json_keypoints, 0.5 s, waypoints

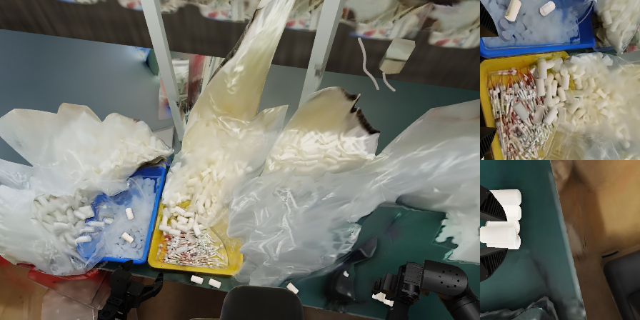R 214 -431 36, 2 -1 -100, 38 92 0, 30. L 270 328 116, 79 -23 -56, -29 -96 -2, 94. Camera 22 35 1252, 49 1 -87, 2 -100 0
{"right": {"points": [210.9, -430.1, 155.9, 204.3, -454.4, 35.9, 223.5, -407.9, 36.0]}, "left": {"points": [174.9, 355.7, 184.2, 253.0, 272.9, 115.5, 286.8, 382.2, 117.5]}}

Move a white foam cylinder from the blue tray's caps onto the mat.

{"right": {"points": [210.7, -430.4, 174.6, 203.7, -455.9, 54.6, 223.9, -407.1, 54.7]}}
